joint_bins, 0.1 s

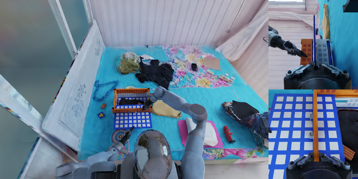R joints 36 64 -80 63 51 -22 -58, 600 -22 144, 0 48 -88, 100 0 0, 12. L joints 47 -33 37 -108 44 19 -31, 439 63 105, 81 -58 -1, -1 0 -100, 5. Camera -120 66 1236, 67 -1 -74, -2 -100 0

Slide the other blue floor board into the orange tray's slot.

128 128 128 128 128 128 128 0 124 125 126 132 127 124 131 0
